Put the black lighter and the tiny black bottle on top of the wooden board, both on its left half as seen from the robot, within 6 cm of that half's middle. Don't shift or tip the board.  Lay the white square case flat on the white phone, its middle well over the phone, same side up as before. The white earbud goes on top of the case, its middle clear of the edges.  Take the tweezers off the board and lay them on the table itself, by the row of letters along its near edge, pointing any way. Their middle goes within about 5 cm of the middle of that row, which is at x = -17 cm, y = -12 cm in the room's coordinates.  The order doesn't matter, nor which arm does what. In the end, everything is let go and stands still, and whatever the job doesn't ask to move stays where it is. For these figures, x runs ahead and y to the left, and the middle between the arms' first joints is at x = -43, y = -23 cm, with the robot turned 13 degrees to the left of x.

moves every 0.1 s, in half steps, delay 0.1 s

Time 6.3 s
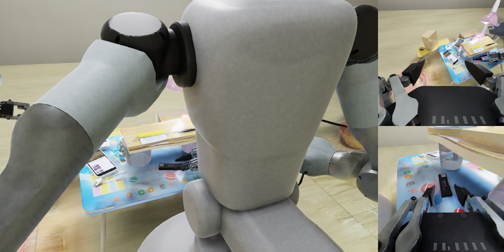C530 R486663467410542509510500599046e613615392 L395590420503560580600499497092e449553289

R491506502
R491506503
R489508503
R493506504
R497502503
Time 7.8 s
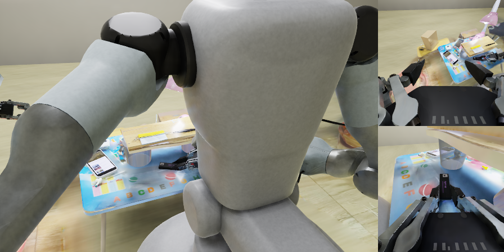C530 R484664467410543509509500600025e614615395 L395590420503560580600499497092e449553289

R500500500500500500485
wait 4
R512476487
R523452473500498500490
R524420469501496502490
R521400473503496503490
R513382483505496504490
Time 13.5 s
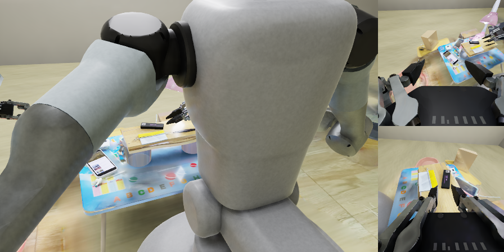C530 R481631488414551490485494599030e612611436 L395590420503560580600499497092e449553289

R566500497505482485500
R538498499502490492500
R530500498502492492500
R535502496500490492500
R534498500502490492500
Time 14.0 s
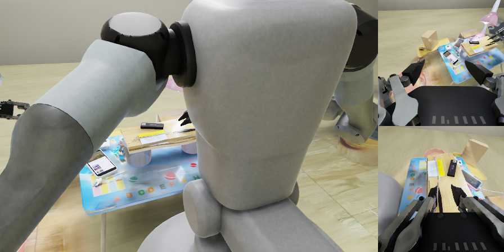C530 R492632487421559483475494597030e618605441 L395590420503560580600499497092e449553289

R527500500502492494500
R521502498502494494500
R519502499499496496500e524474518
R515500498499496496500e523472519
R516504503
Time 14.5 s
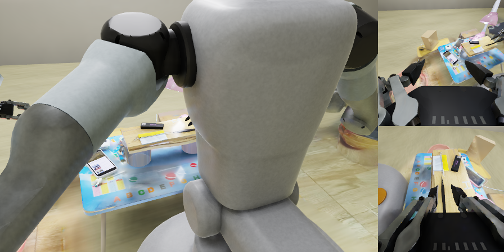C530 R498631487425562479469495595030e623600445 L395590420503560580600499497092e449553289

R513502500501496496500
R513500498
R513500500501496498500
R506500500e514482510
Re512484510
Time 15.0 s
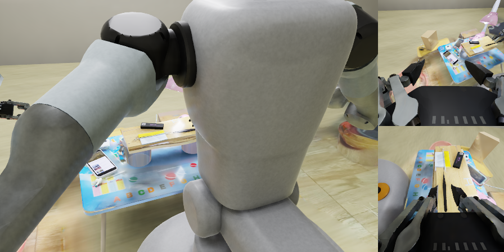C530 R501632486427564477466495594030e625597446 L395590420503560580600499497092e449553289

R503502503
hold
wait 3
R498512501
R496520501
R496522499
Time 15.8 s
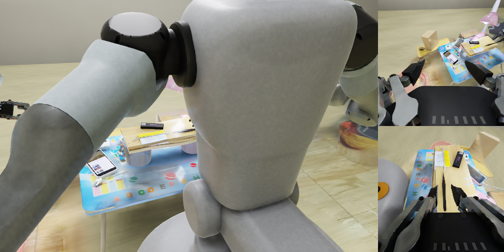C530 R501633487427564477466495594030e626596448 L395590420503560580600499497092e449553289

R496518499
R498516499e503494505
R498514499e504492507
R500514500
R498512499501498498500
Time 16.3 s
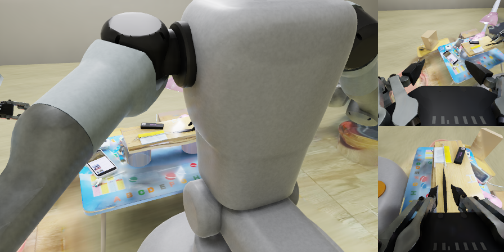C530 R501637487427564477466495594030e626596448 L395590420503560580600499497092e449553289

R498510499
R496504499
hold
hold
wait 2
R500500500500500500469
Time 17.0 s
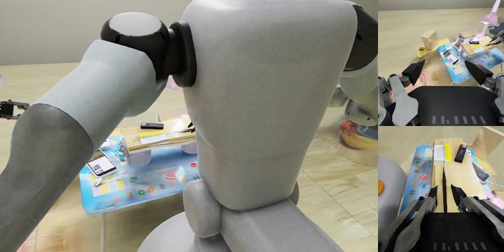C530 R500638487428565476465495594030e626596448 L395590420503560580600499497092e449553289

R500500500500500500469
R500500500500500500479
R500500500500500500492
R500500500500500500492
R500500500500500500492
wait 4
R499474496
R498450491
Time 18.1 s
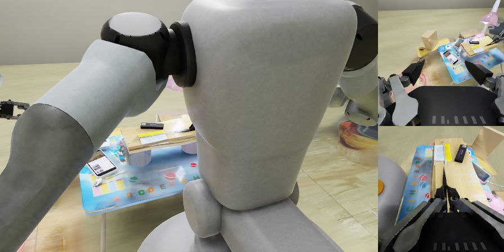C530 R500638486428565476465495594009e626596448 L395590420503560580600499497092e449553289

R491450466
R488470442
R489486447
R489494447
R487502438498500499492
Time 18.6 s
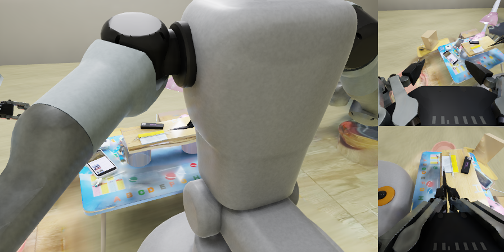C530 R498630477428565477465495594009e628595446 L395590420503560580600499497092e449553289

R488504428
R486508427
R485514425
R484518420496498499492
R489512445
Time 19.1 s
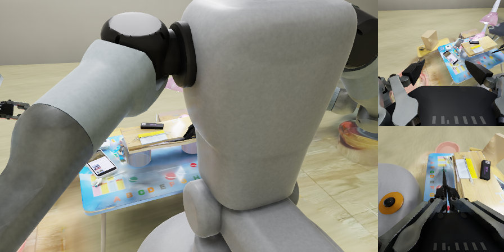C530 R495633461428565476465497594009e630598440 L395590420503560580600499497092e449553289

R491528460
R492550464e506506481
R493562454496500499492e502508478
R496546470
R498550485
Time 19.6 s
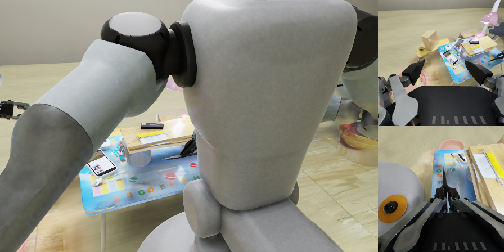C530 R493643450429565475465498594009e630600435 L395590420503560580600499497092e449553289

R499558496
R504564495497500497492
R501552496
R500534500
R501528498
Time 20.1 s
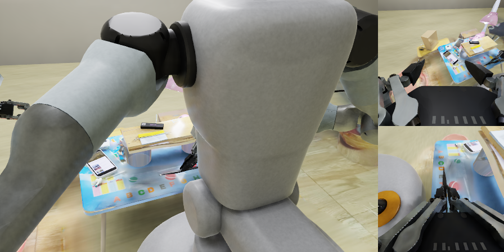C530 R493655449429566474464499593009e629602432 L395590420503560580600499497092e449553289

R500526500
R501526498
R500520500
R501516498
R500514500
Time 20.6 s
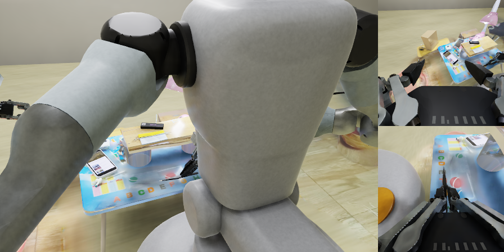C530 R493661449429566474465499593009e628603431 L395590420503560580600499497092e449553289

R500514500
R500514500
R501512498
R499508498
R498504499
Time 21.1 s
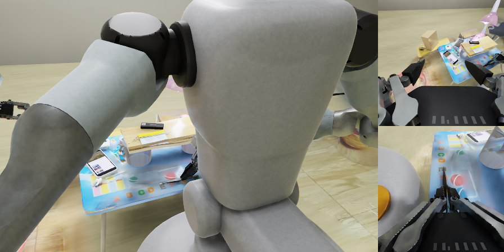C530 R493664449429566474465500593009e628603431 L395590420503560580600499497092e449553289

hold
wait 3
R500500500498500499522
R500500500498500499522
R500500500500500500518
R501500498500500500507
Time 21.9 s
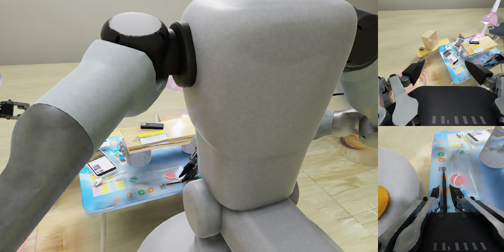C530 R493664449429566473465500594025e627603431 L395590420503560580600499497092e449553289

hold
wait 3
R502474501
R504448501
R520414510
R537392517
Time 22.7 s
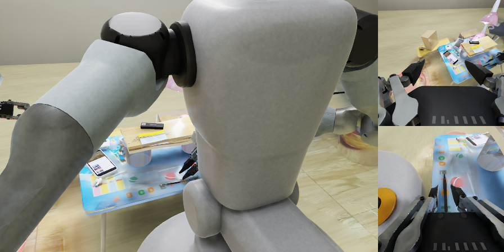C530 R494658449430566473465501594029e629601432 L395590420503560580600499497092e449553289

R550384523
R550386521
R531434515
R508478507
hold
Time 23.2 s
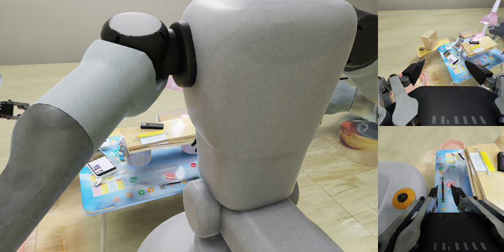C530 R503636453429566474465500594029e638592435 L395590420503560580600499497092e448553289

hold
L502500509e493500502
L507502533504504495500e474502511
L519504568509508490500e447504524
L524508597510508486500e424502538
L535514615509508484500e405498553
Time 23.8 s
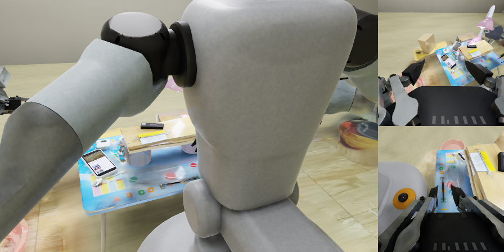C530 R503636453429566473465500594029e638592435 L399591433510555583599493493092e438553295

L545522628506510481500e392494568
L553536632500510479500e385486587
L556548627493506481500e384472601
L558564615484504485500e391460614
L553582597476502489500e400448625
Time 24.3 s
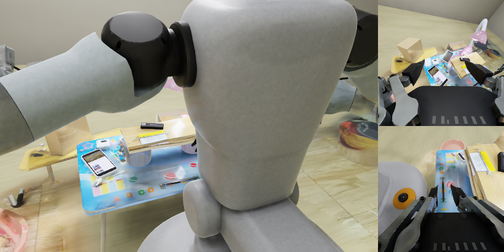C530 R503636453429566473465500594029e638592435 L412599463523553581597477487092e414549314

L537594578471498498500e416436629
L518604551465494504500e432428630
L498604529463490512500e450422627
L475600507463488518500e467420619
L449582489464488523500e483418606
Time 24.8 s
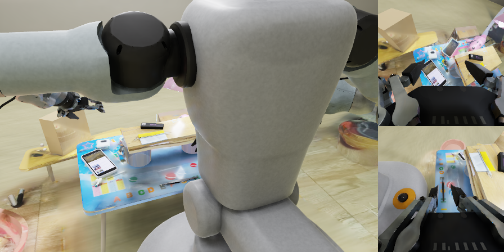C530 R503636453429566473465500594029e638592435 L418626478517577562598478501092e395530348

L435564481468486524500e494426592
L433546478476486524500e501438573
L443528481484490520500e506454552
L462514487488494511500e504474530
L480504496496498505500e502490513
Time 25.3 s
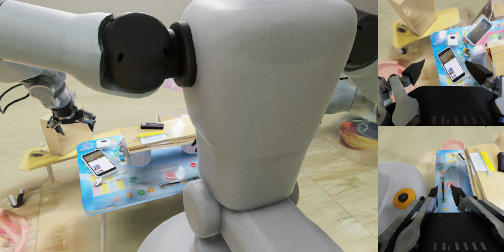C530 R503636453429566473465500594029e638592435 L406636473498589546599496512092e394516365

L491500502
L496500501
L498498501
L498498501
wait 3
L494504500498498501500e500494513
L485516500489496501500e505482541
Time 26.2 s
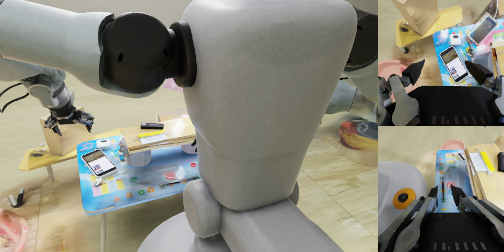C530 R503635453429566473465500594029e638592435 L405636473497589545599497513092e394514368

L474532503481494501500e511470576
L470544510477492501500e520464610
L472546525474492503500e533466635
L483548543474492503500e549476652
L500544565480492503500e562490658
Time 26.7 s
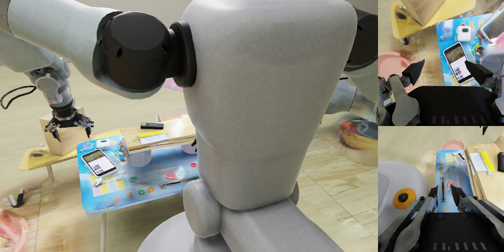C530 R503635453429566473465500594029e638592435 L401645476495596528598500519092e400508392

L521542577485494502500e574504651
L541540585489496501500e579516636
L555536583494498498500e575524612
L553530568496500499500e563524583
L532520541e540518549
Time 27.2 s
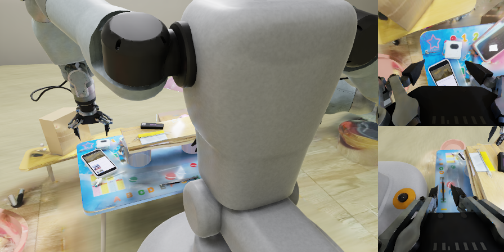C530 R503635453429566473465500594029e638592435 L414656497495598517597501523092e417509425

L511510518e515510519
L499504504
hold
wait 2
L501516504501502498500e500516506
L505546510499508498500e501542517
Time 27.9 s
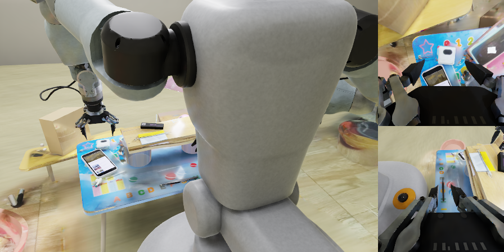C530 R503635453429566473465500594029e638592435 L415657499495598517597501523092e421512431

L505556510498510499500e503550520
L504532507e503528511
L500506506
L501498504
L503498503
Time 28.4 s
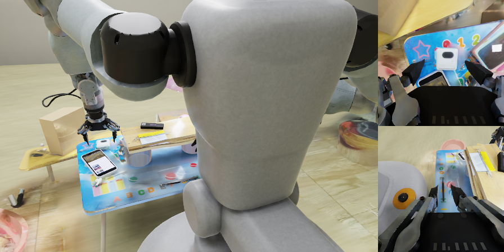C530 R503635453429566473465500594029e638592435 L415665500496599516598501519092e422518433

hold
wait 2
L502498501500500500460
L502498501500500500460
L502500501500500500460
L502500501500500500469
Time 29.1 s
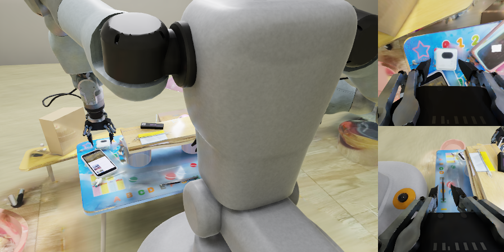C530 R503635453429566473465500594029e638592435 L416665501496599516598501518053e422518433

L500500500500500500481
L500500500500500500483
L500500500500500500483
L500500500500500500483
L500488500
L500476500
L501468498
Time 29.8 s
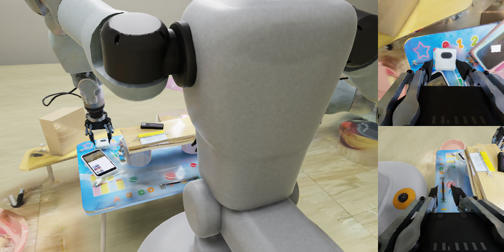C530 R503635453429566473465500594029e638592435 L416663501496599517598501518052e422517433

L502472492
L503474490
L503486490
L502496492
L503504490
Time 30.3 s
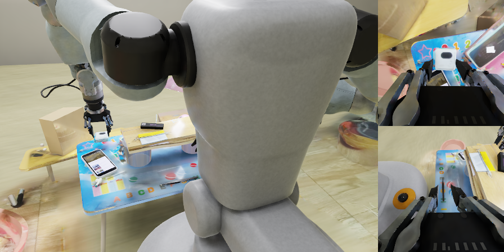C530 R503635453429566473465500594029e638592435 L416657502496598517598501518052e421512431

L500504492
L500504492
L502502492
L502502492
L502504492
L502504492
L502502492
L502502492
L502504492
L502504492
L503504476e496492493
L504508437499502502490e492474483
L508512388e492456471
L520512354e490448464
L529508354495500496490e492452464
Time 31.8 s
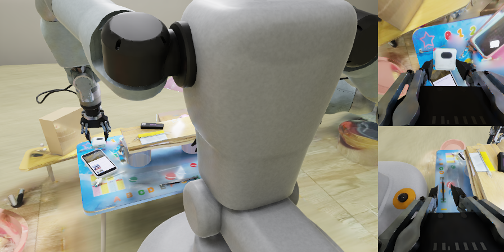C530 R503635453429566473465500594029e638592435 L416658486494598519598502518052e420506427

L528504391495498494490e495466474
L518504445e497486489
L510502482
L506500495
L504500493
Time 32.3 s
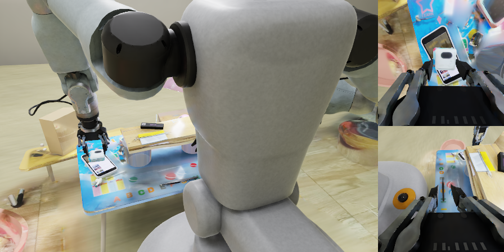C530 R503635453429566473465500594029e638592435 L419659473496599517598501519052e420501423

L504500493
L504500495
L503500497
L501502496
L501502496
L501502496
L501502496
L501500496
L501500496
L501502496
L503502497
L503508497e499506504
L501522496e496518507
L501526496e495522509
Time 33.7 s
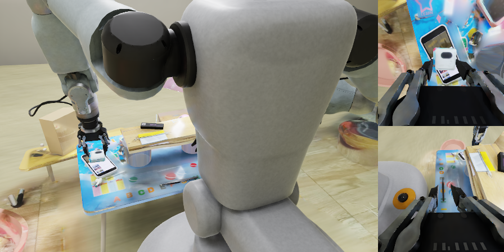C530 R503635453429566473465500594029e638592435 L420660472497599516598500519052e419502423

L497512503e496512505
L496500507
L494498507
L494500507
L494500507
L494498505
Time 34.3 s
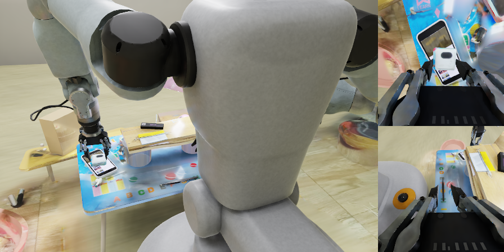C530 R503635453429566473465500594029e638592435 L420662471497599516598500519052e419504424

L497498503
L497498503
L497498503
L497498503
L497498503
L497500503
L497500503
L497500503
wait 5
L500500500500500500515
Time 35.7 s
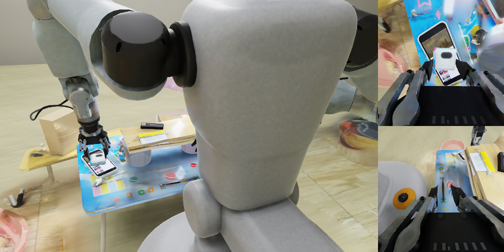C530 R503635453429566473465500594029e638592435 L419662472497599517598500519052e419504424

L500500500500500500515
L500500500500500500512
L500500500500500500505
hold
hold
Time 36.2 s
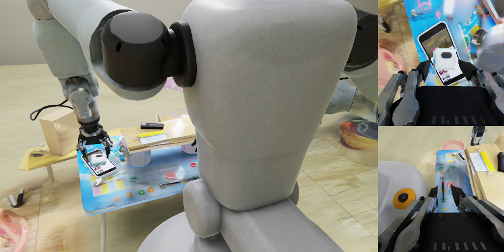C530 R503635453429566473465500594029e638592435 L419662472497599517598500519065e419503424

hold
L500488500
L500476500
L502468499
L505472489
L505472489e487482473
L505482491e485492475
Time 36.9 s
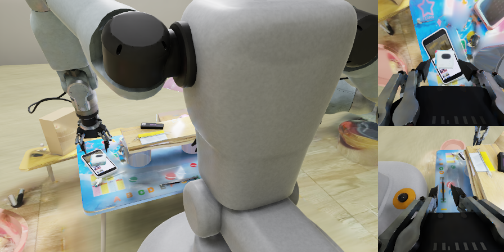C530 R503635453429566473465500594029e638592435 L418656473496598517598501519065e419499422

L510494495
L511500493
L507502492
L506500493
L506500493
L506500493
L506502493
L506502493
L504500495
L504500495
L504500495
L504502495
L504502495
L503502497
L503502497
L503502497
L503500497
hold
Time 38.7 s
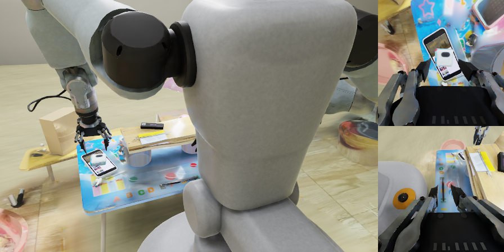C530 R503635453429566473465500594029e638592435 L419654472497599517598500519065e417499418

hold
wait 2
L494504484501500502500e492502491
L486516448505498506500e470506466
L489526403510496507500e447514434
L513526379513492506500e436522414
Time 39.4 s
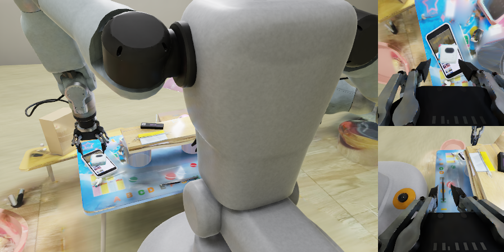C530 R503635453429566473465500594029e638592435 L415657464491597522598504520065e412500412

L548514381516490501500e440526407
L565500409518490495500e452524417
L555494441511494493500e471518443
L528496477504498495500e488506476
L506498500
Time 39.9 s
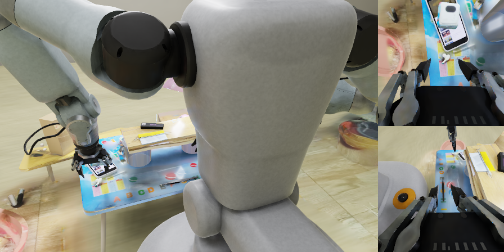C530 R503635453429566473465500594029e638592435 L425658445490594532596501526065e402505396

hold
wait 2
L498514506502502501500e500512513
L498544514502510501500e498536535
L496556513499512502500e499544539
L491532510499506502500e500526523
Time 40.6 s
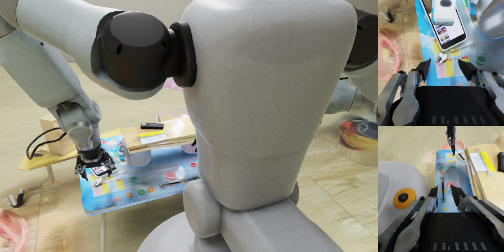C530 R503635453429566473465500594029e638592435 L426664446493594533598500522065e401508399

L491508508
L492500506
L493500504
L493500504
L493500504
L493500504
L495500503
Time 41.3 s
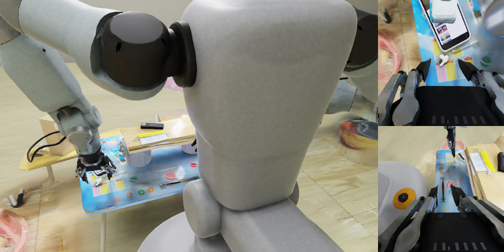C530 R503635453429566473465500594029e638592435 L426665447493594533598500521065e401511401

hold
hold
hold
L500500500500500500460
L500500500500500500460
L500500500500500500460
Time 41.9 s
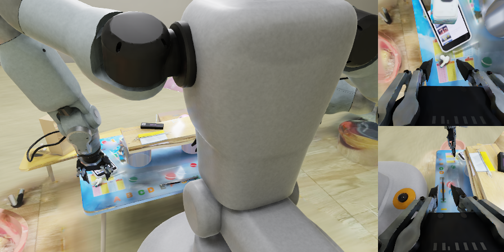C530 R503635453429566473465500594029e638592435 L425665447493594533598500521037e401511401

L500500500500500500468
L500500500500500500480
L500500500500500500487
L500500500500500500487
L500500500500500500487
L500488500
L500476500
